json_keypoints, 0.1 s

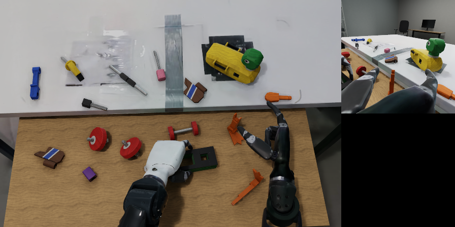R 511 -208 61, 68 73 -8, 73 -68 7, 88, tips 1 83 174, 2 185 182, -13 98 116, -31 103 119, -51 105 116. L 421 -53 -28, 15 -66 -74, 97 -4 23, 54, tips 36 82 177, 37 151 185, 37 94 119, 53 96 115, 70 102 111. Camera 126 -17 905, 42 2 -91, 4 -100 0
{"right": {"points": [429.1, -295.6, 69.9, 471.3, -171.6, 57.0, 550.3, -244.9, 64.2], "thumb": [0.7, 82.5, 174.2], "index": [2.0, 185.4, 181.8], "middle": [-13.1, 97.9, 116.4], "ring": [-30.8, 102.8, 119.0], "little": [-51.4, 104.5, 115.5]}, "left": {"points": [403.3, 25.7, 60.8, 457.2, -54.7, -19.3, 384.8, -52.0, -36.1], "thumb": [35.6, 81.7, 177.0], "index": [36.8, 151.1, 185.3], "middle": [37.2, 94.0, 118.8], "ring": [53.3, 96.3, 114.8], "little": [70.4, 102.2, 111.4]}}

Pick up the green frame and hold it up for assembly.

{"right": {"points": [429.1, -293.6, 70.9, 471.3, -169.7, 58.0, 550.4, -242.9, 65.2]}, "left": {"points": [403.9, 26.1, 63.3, 436.2, -53.6, -21.7, 407.7, -52.6, -28.4]}}
